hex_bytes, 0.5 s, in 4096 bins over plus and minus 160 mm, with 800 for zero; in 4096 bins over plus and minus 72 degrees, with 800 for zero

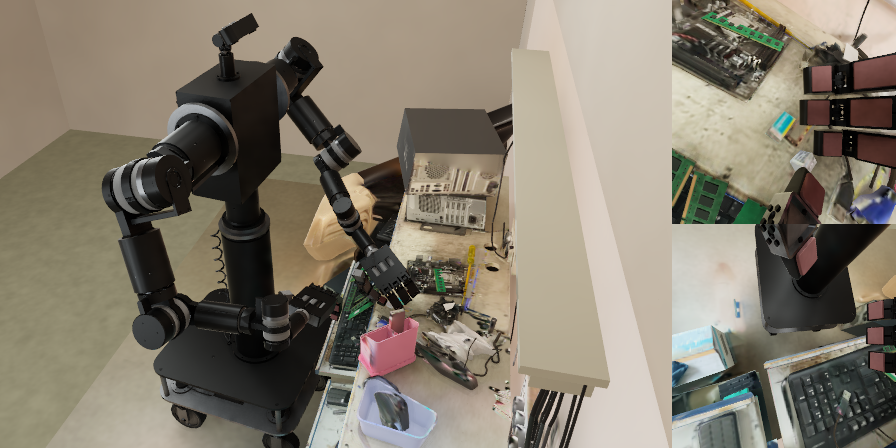R -117 1301 1356, -55 38 74, 77 58 28, 100, tips -32 88 165, 24 193 213, 20 219 189, 21 238 158. L 184 1299 1433, -28 75 -60, -93 -6 35, 21, tips -20 -100 155, -26 -127 145, -41 -137 114, -40 -156 89. Camera 1323, 0 56 83, 100 0 0

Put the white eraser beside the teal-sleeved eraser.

8008008008008008002618008008008008008008008008008008008007EA7F78118007FF800D4C800800800800800800800800800800800800
